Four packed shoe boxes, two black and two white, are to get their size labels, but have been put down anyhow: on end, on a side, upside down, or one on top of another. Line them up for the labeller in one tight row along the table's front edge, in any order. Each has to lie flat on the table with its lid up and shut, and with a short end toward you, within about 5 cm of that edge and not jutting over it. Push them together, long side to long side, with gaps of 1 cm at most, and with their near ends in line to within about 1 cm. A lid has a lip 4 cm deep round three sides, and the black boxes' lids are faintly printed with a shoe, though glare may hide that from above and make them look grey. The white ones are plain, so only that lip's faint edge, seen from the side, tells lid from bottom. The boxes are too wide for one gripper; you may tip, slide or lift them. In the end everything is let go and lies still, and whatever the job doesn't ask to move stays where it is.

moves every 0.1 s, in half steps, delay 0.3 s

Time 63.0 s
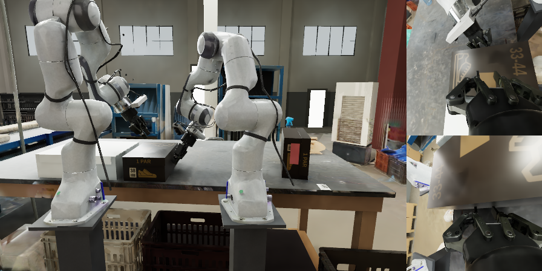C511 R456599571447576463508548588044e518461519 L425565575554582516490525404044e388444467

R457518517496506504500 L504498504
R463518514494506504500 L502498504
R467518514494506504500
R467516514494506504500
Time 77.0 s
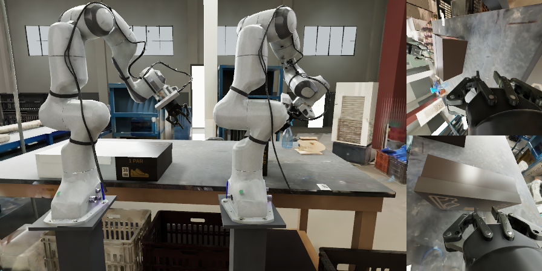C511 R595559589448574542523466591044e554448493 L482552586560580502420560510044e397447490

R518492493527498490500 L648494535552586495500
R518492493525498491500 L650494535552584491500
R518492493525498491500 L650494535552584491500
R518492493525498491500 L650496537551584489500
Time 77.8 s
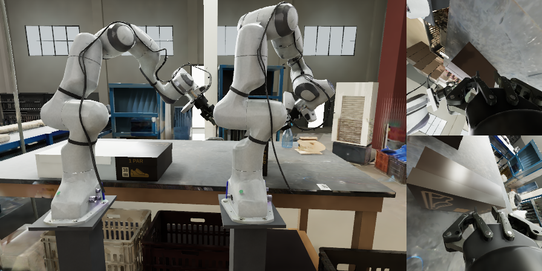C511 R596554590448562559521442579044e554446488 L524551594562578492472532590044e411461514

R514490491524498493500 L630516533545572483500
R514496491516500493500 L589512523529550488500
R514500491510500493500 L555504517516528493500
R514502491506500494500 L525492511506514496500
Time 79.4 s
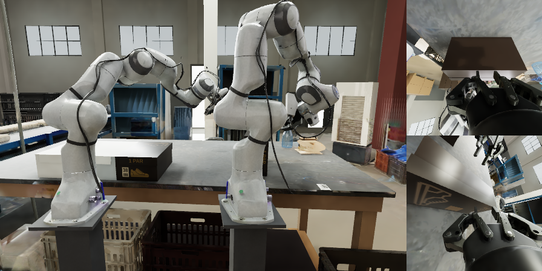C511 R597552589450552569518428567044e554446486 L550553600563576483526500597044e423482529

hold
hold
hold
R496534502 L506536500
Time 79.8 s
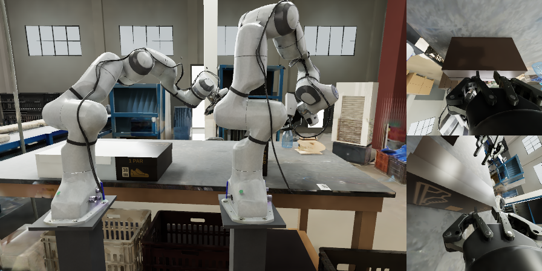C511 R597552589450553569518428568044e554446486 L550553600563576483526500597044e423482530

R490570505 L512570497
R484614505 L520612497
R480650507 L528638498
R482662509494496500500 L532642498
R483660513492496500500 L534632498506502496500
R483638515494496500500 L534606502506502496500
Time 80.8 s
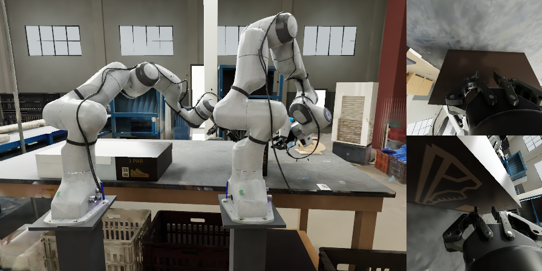C511 R592579589452553570519428567044e559452503 L553583597562576481524504597044e428495535

R479516525 L539504512508502498500
R473514520500496502500 L538500504506502498500
R465512518500494504500 L540500498506502498500
R441508515500488508500 L545490481504502496500
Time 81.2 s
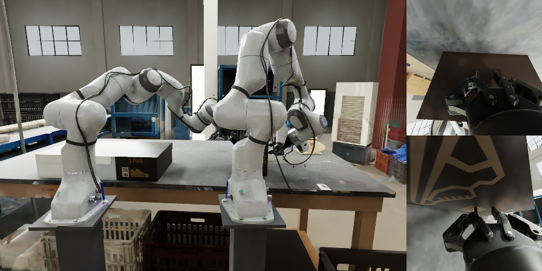C511 R589585591452554569519429568044e560455509 L557589598563575482524503597044e431501535

R417504513501482512500 L558482465502502492500
R386498511501476518500 L575470446499502488500
R356492506501470522500 L592458427497502484500
R356492506501470522500 L592458427497502484500
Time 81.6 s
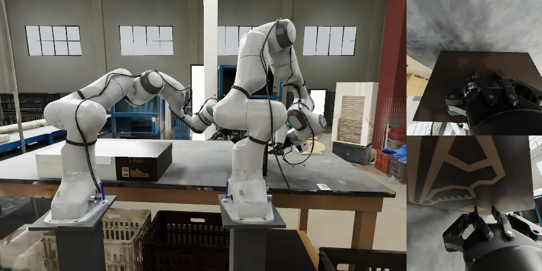C511 R589586592453554570518429568044e560455509 L558588599564575482525502597044e432503535

R356492506501470522500 L592458427497502484500
R356494506501470522500 L592458427497502484500
R356494506501470524500 L592458427497502484500
R356494506501470524500 L592458427497502484500
R356494506501470524500 L592458427497502484500
R356494506501470524500 L592458427497502484500
R356494506501470524500 L592458427497502484500
R358480508501470524500 L592446429497502484500
R360466510503470524500 L592432431499502482500
R362452508502470526500 L590420433499500484500
R364438506502470528500 L588408435499500484500
R368426502498468528500 L584396435497498486500
R372418495494466528500 L578392433495496488500
R369414490490464529500 L574388428489492491500
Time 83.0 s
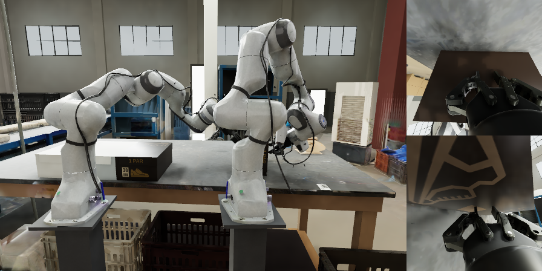C511 R590585592452554570518428567044e560455509 L558587599564575483525501597044e432502535

R369414486486460527500 L570388424485488491500
R366414478480456527500 L565388420480482493500
R366414474474452530500 L561388418476478493500
R366416464466448530500 L557386415470472494500
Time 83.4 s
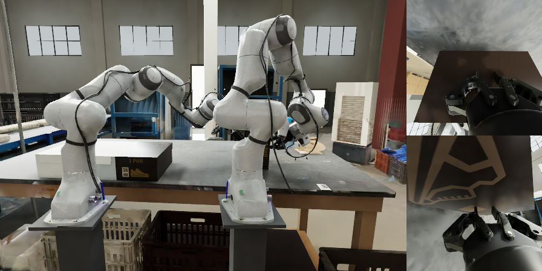C511 R590576592449555565517432571044e558452504 L559578598564575483521504598044e431497533

R367418458458444528500 L555386415464466494500
R371424449447440527500 L551388415458460494500
R375430443441438525500 L549392419453454493500
R380438441437436522500 L548396427451452491500
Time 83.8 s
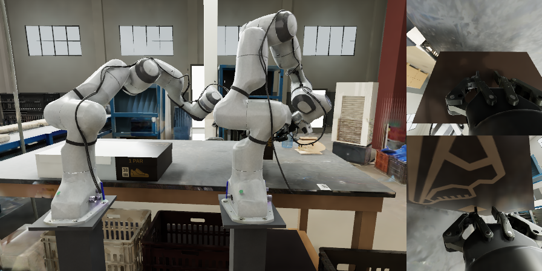C511 R590566590440562550509442581044e557450500 L558568592562576480510518598044e429488530

R384446439433436520500 L546402435449448489500
R388454436429438516500 L545410445449446485500
R394460432425438512500 L543416453451444483500
R400462428424440508500 L542422464451444479500
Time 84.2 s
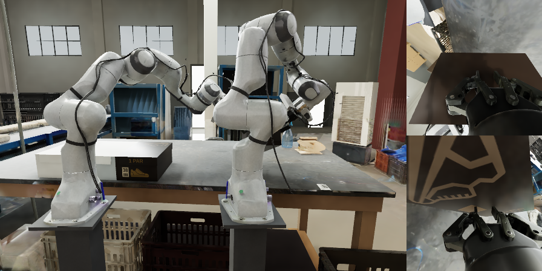C511 R588558586433570526493460591044e557450500 L557560582562574474493538592044e426480526

R405462423422442505500 L541424474453442477500
R411462419422444501500 L539428484456442472500
R415464417422446497500 L536432492456440472500
R419466413423448492500 L532438500460440470500
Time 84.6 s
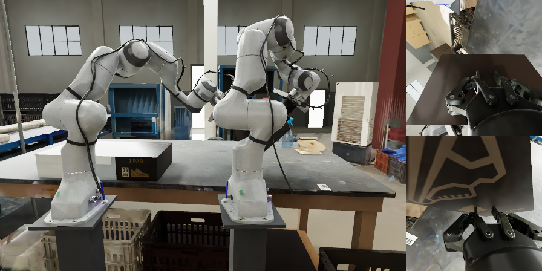C511 R585553583435576491470485594044e556453508 L555554571568566468476561575044e422473523

R421468410423450490500 L527444510462442468500
R422472406423452486500 L521452521466444466500
R424474404425456482500 L518460531468444466500
R428478402429460480500 L515466543470446464500
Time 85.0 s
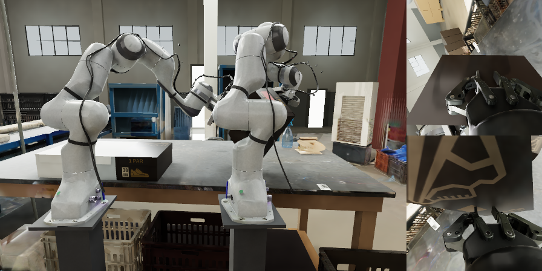C511 R581550579453576454446516582044e553458517 L556551559581549468469583547044e416468521

R434480400431462478500 L515472553474448463500
R440486397434466474500 L516482563476450461500
R446494393436466470500 L518490571478450459500
R452504391440470469500 L517502579482450461500
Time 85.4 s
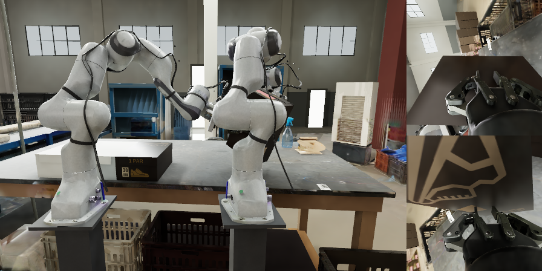C511 R576551575477569432434540563044e548461522 L556550550592530476475594523044e412467522

R454510390444474469500 L513512587484452461500
R460514394450482471500 L510518598488456467500
R466518398456486474500 L508522608492456470500
R470522402461492476500 L507526618495458476500
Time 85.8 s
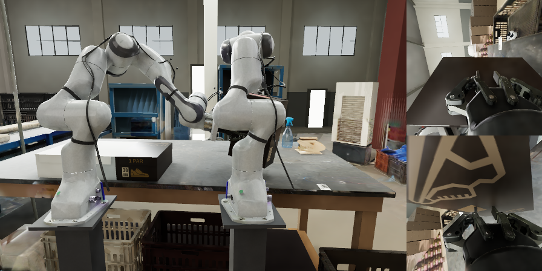C511 R573554572500562421431557545044e542462525 L557553544598515485486599508044e410470526

R472524403463496480500 L505532624497460480500
R475518407465500484500 L503526628499464484500
R477512411465504488500 L506520632501466488500
R481502415467504490500 L506512632504466492500
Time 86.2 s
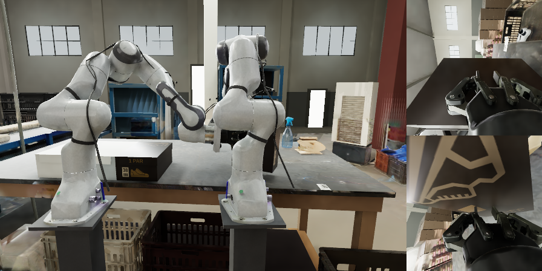C511 R571561569516555418434568533044e538463527 L558559540600503492497600501044e411477532

R483496417469506492500 L506504632504468494500
R485492419469506492500 L508502630504470496500
R485490421471506492500 L507500628504470496500
R486490423472506494500 L507504626506472496500
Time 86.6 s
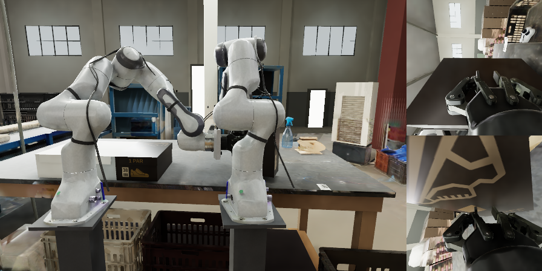C511 R570566569520553418436571530044e537465529 L558565539600499494501600498044e412482536

R486492425472506494500 L507506624506472498500
R486494427472506494500 L507508622506472498500
R488494427472506494500 L507510620506472498500
R486496427472506494500 L505514618506472498500
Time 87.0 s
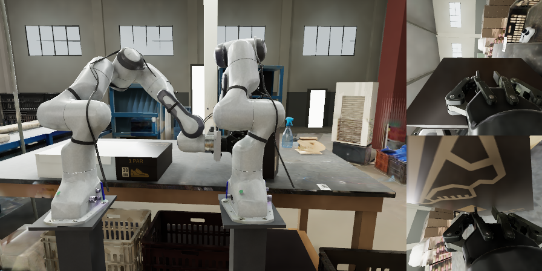C511 R570568568520553418436571530044e537466529 L558567539600499494501600498044e412483536

R486498427474506494500 L505516616506472500500
R486494427474506494500 L505512616506474500500
R488488425472506494500 L505508616506474500500
R488486427472508494500 L505504618506474500500
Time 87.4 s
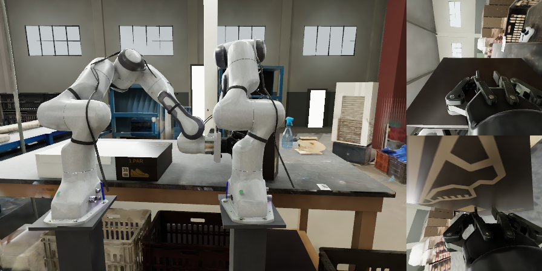C511 R570571569521553418436571530044e536466530 L558569539600499495501600498044e413484537

R488486427472508494500 L503504618504474500500
R486486427472508494500 L503504618504474500500
R486486427472508494500 L503504618504474500500
R488486427474508494500 L503504618504474500500
R488486427474508494500 L503504618504474500500
R491490448480506495500 L501502582504480500500
R496494472488504497500 L501502546502488500500
R499496488494502498500 L499502520502494500500
R502498504500500500500 L498500494500500500500
R509498518 L491502480
R516498531 L484506465
R520488535 L478500461
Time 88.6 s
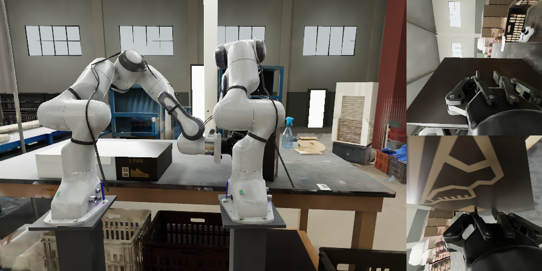C511 R570571569521554418436571530044e536467530 L558569539600499495501600498044e413484537

R522484533 L476492463
R521472523494502498500 L475478475504496506500
R521462517492502498500 L475464483504496508500
R521448511490502499500 L471448490504496508500
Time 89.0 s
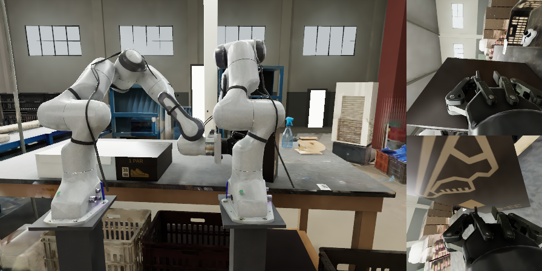C511 R570569572521556420435569532044e536467530 L559568535600496493504600496044e413484536

R520434507492502496500 L470438494504496508500
R520412505492502496500 L470424496503494510500
R522394503494502496500 L470414496503494512500
R524364503494500496500 L470392494503494512500
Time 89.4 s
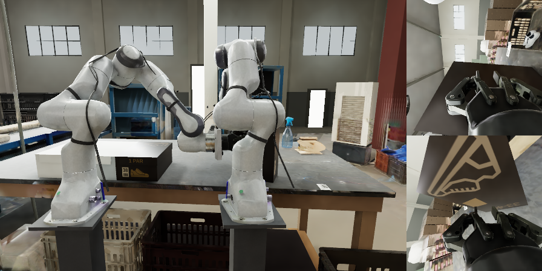C511 R571563575520556420435569532044e537466530 L559559532600494493506600497044e412478533

R528344500496498496500 L467376492503496514500
R537344478508524492500 L464364498505508522500
R543356455517548487500 L460362506510520529500
R556376425521572485500 L448366529512532531500
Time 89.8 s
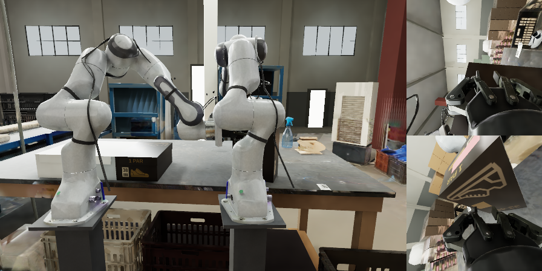C511 R570546577519555419434568532044e538463526 L559540531599493492507600496044e407467523

R556394403523588485500 L441372553514534531500
R557412384515596487500 L427396586511536525500
R553426373507598490500 L418414607509538520500
R550450365496598494500 L409462625505540510500
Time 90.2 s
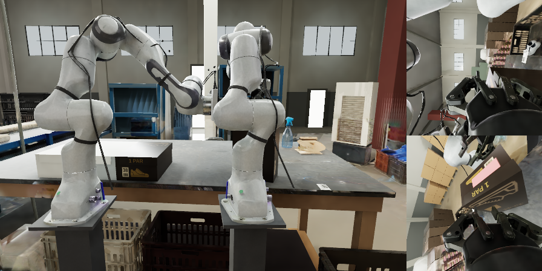C511 R577526571501564423450567555044e542457517 L555517532597503474496600500044e402454509

R548468363486596497500 L408498640498542504500
R545510371476594501500 L419554631492544494500
R539544382468592504500 L439592622487546489500
R527580408458586508500 L467626594483544483500
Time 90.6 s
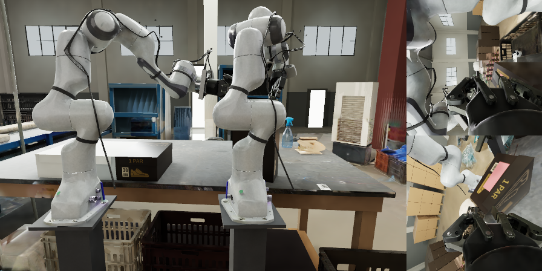C511 R586515553466568435484564575044e550450504 L540506546587516453486599508044e397454509

R516604433453580513500 L490642571479542481500
R508610465451568513500 L511636543481536479500
R509610485451558513500 L520622529485532479500
R510578497460536508500 L521578519491520484500
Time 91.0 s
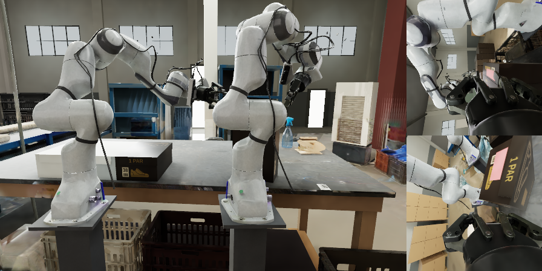C511 R591521538439560447510572569044e555449499 L528518560575513436490599507044e395467527

R510546501470520504500 L519540513497510488500
R510518503480510499500 L515510509504504494500
R510500503486506497500 L508498504508502498500
R510492503490504497500 L506498502508502500500
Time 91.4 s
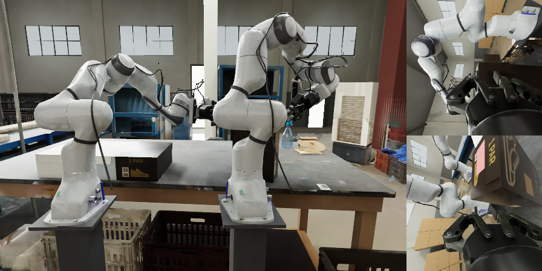C511 R591535535422546457520583552044e560453505 L529535563565500424498600497044e399488543

R510492501490504497500 L506502498506500500500
R508494500492504498500 L506506496
R506496498494502500500 L504508496
R504500498 L502504498
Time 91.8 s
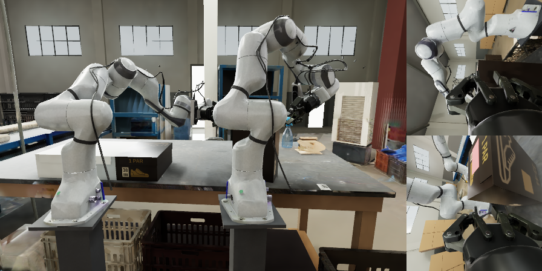C511 R592537536422545457522585548044e561455508 L530535565564499423500600498044e401491544

R504504498
R502504500
R500504500 L500496502
hold
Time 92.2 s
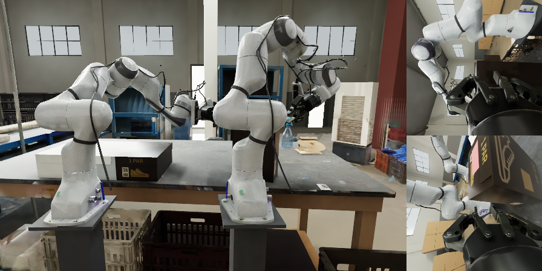C511 R593536535421544457523586546044e561455508 L530536564564501423499600501044e402491544

hold
hold
hold
hold
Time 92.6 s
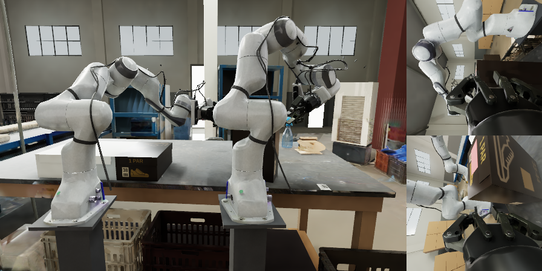C511 R593537536421544456523586545044e562456509 L530536565564500424500600500044e402491544

hold
hold
hold
hold
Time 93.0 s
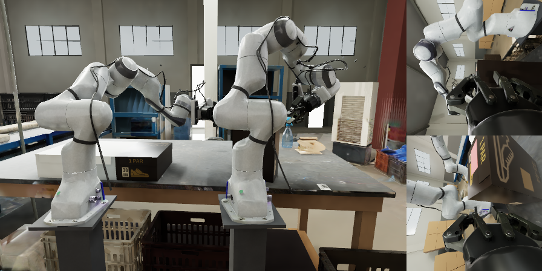C511 R593536536421544456523586545044e562456509 L530536564564500424500600500044e402491544

hold
R494534498 L502534496
R488570499 L507570490
R482614499 L513612483
R474646498 L523640479
R470652502 L531646480
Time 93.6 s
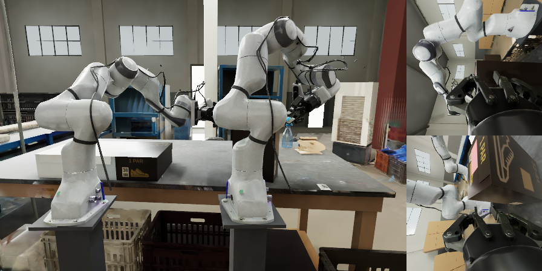C511 R593537536422544456523586545044e562456509 L530537564564500423500600500044e402491544

R470646506 L535642484
R475622509 L536620492
R481600511 L534600500
R481568517 L533570508
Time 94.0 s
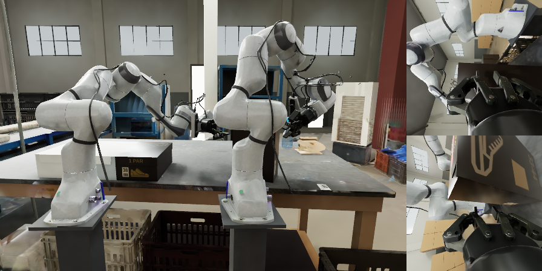C511 R590555535422544455523586546044e562459514 L531555560565500424500600499044e405497546

R481544523 L533548514
R477524523 L535532510
R477514521 L534524506506502502500
R473510520502504498500 L536522498
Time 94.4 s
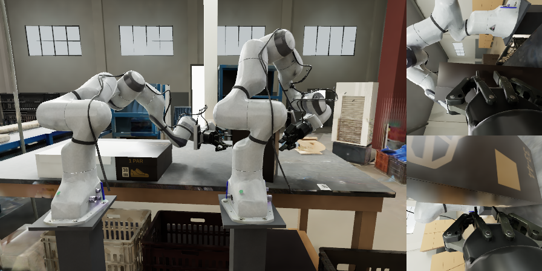C511 R586569537422543454521587545044e564464521 L534568559566498425500600497044e408505548

R467508522 L538520492
R453502525502506502500 L541516484
R439496528500506506500 L551512473
R424488532501508512500 L562506458500502502500
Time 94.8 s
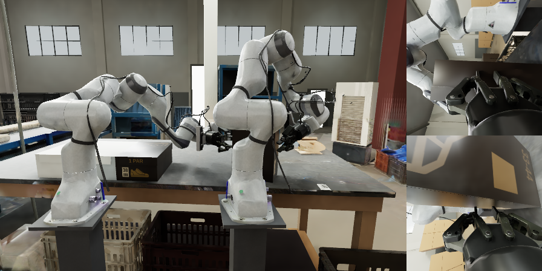C511 R585570538422543454521587545044e564464522 L537569559566498425501600499044e411508547

R406480537501510516500 L575502444
R406480537501510516500 L575502444
R406480537501510516500 L575502444
R406480537501510516500 L575502446
R406480537501510516500 L575502448
R406480537501510516500 L575502450
R406480537501510516500 L575502450
R406480537501510516500 L575502450
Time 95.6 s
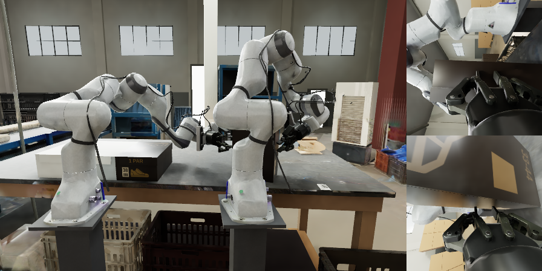C511 R585571538422543454521587545044e564464521 L537569558565498424501600499044e411507547

R406480537501510516500 L575502450
R404466538501510516500 L577488449500502500500
R404454536501510516500 L577474449
R404440536503510516500 L575460452
R404428534503510516500 L573448452
R404416530505510514500 L568434456502502498500
R401408526507510512500 L562426458504502498500
R389406528513510509500 L550422461510504495500
R379408529518508507500 L540422462516506491500
R364416532530506504500 L524430465525510487500
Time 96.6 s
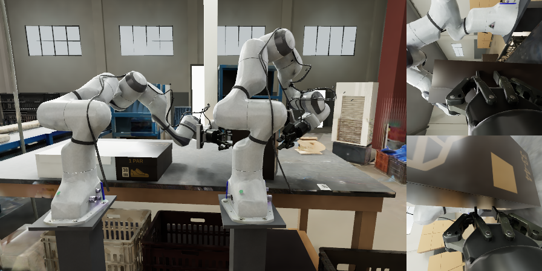C511 R585567540422544456522585547044e563462519 L537565558565500424501600501044e410505547

R352426535540506504500 L514438467535512484500
R340444539550506503500 L504454470545514481500
R330456542558506505500 L498464474553514481500
R324472542567504508500 L495478476559514483500
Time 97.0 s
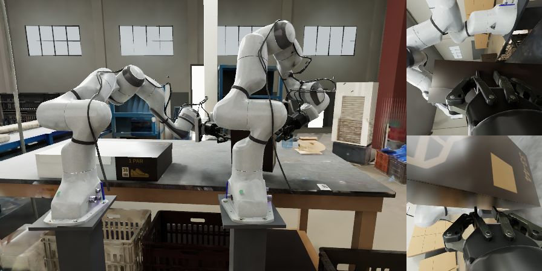C511 R583559542423551461524579556044e560456510 L534557560563505423505599511044e408498545

R322482542569502510500 L495486478563514484500
R322494538571498512500 L497496480565510488500
R324502536571496512500 L499502480568510490500
R324512534571492514500 L501510482568508492500
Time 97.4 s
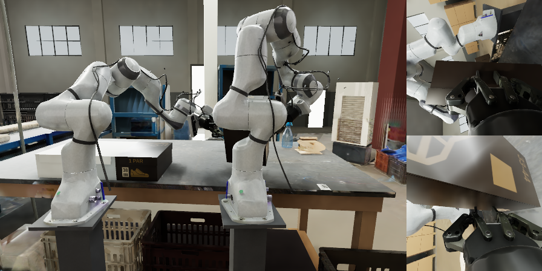C511 R574556547428565476528560575044e554448492 L524556563559522422514592537044e404489542

R323518530571488516500 L501516482570508496500
R323524528569486518500 L503522482570506498500
R323530524569482520500 L505528484570504500500
R325536522565480522500 L509532485568502504500
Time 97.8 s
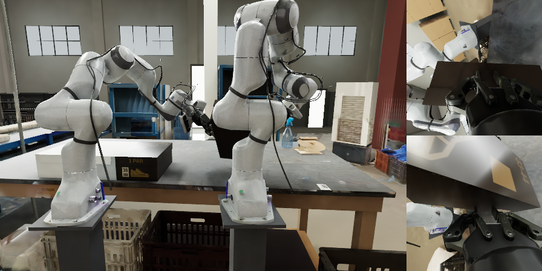C511 R563562554431572501527525593044e550444476 L512561566555550433519571568044e399475534

R329542520561478522500 L515532485566500506500
R333542516555476523500 L525532487562498506500
R338546511552476525500 L535532488560496507500
R342554511546474525500 L545536489556496505500
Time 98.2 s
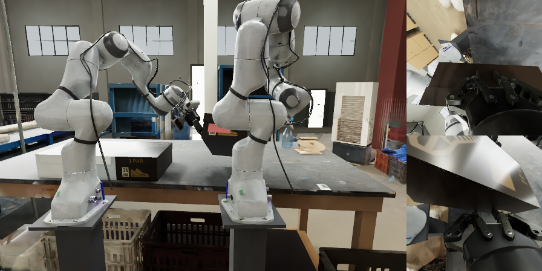C511 R552571560430568522521490597044e549444474 L501571569550573453518544588044e398463523

R346562511542474526500 L556540491552496505500
R358568508533476524500 L571544488544496501500
R500500500500500500500 L500500500500500500500
R500500500 L500500500
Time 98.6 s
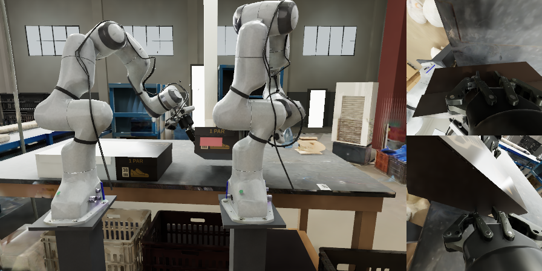C511 R544580563427560533514466593044e550445481 L491581570544586476513520597044e398457514

R508500498 L500492498
R506500496 L504490502
R504502494 L512488499
R504504492 L516488497
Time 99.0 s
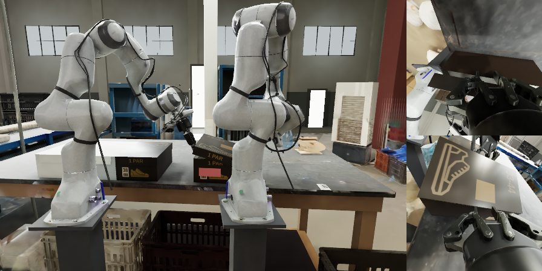C511 R543580564426559533514465592044e550445485 L489583569543587477512520597044e398456513

R502502492 L518488497
R500500494 L518488499
R496498494 L516488501
R496496496 L514490501
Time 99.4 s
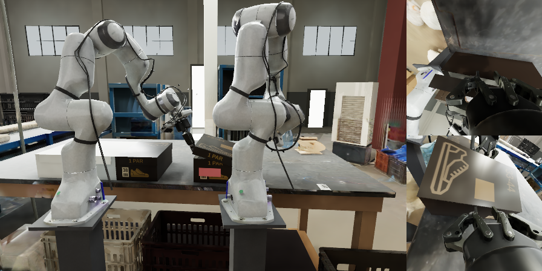C511 R544580564427560533514466593044e550445485 L488584570543587476512520597044e398456513

R494496496 L510494501
R494496498 L504498500
R496496498
R498498498
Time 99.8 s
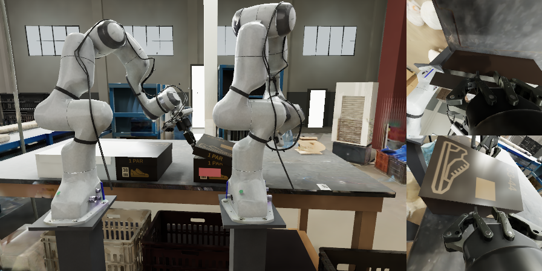C511 R544581564427561532514467593044e550445485 L490582569544587476513520597044e398456513

hold
hold
hold
hold
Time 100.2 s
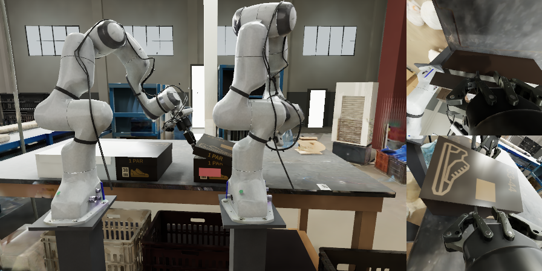C511 R544580563427560533514466593044e550445484 L490582569544587476513520597044e398456513

hold
R502500502 L486494503502498502500
R504500502 L470490506
R508500504502498500500 L456478507504498504500
R512500505 L444468507506498506500
R522508507502498498500 L446446503510500507500
R533514508500498496500 L450428497517500511500
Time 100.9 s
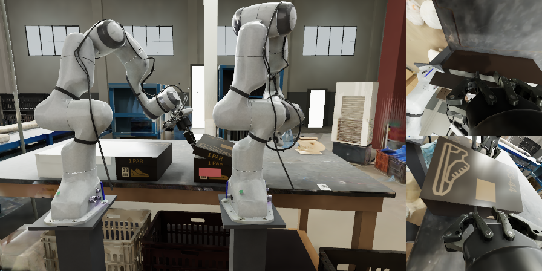C511 R544580563427560533514466593044e550445484 L489581570544586476513520597044e398455512

R529542512496500492500 L465402492523500515500
R525568515491500488500 L477384487527500516500
R513596517487500485500 L515396485527498518500
R503614524487500483500 L549416487527498518500
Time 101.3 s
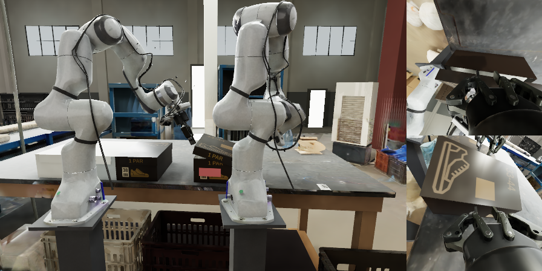C511 R546580564428561534515466593044e550445485 L486571572543588481513515598044e397451503

R496618526487500485500 L582462489521498519500
R494616526487500485500 L608498498515498513500
R497594522489500489500 L597546510508496508500
R501574520493500490500 L583586519
